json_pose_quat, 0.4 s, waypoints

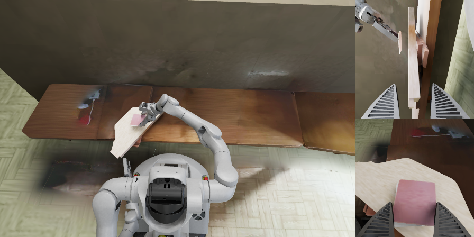R 520 224 125, 4 58 -81, 100 -6 0, 86. L 235 302 50, 96 27 -5, -4 -6 -100, 71. Camera -99 -22 1349, 46 -1 -89, 2 -100 2
{"right": {"position": [0.520, 0.224, 0.125], "rotation": [0.208, -0.694, -0.652, -0.223], "gripper": 0.086}, "left": {"position": [0.235, 0.302, 0.050], "rotation": [0.537, -0.589, 0.423, -0.430], "gripper": 0.071}}

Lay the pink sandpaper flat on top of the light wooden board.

{"right": {"position": [0.515, 0.266, 0.111], "rotation": [0.204, -0.697, -0.652, -0.218], "gripper": 0.083}, "left": {"position": [0.236, 0.302, 0.050], "rotation": [0.537, -0.589, 0.422, -0.431], "gripper": 0.072}}
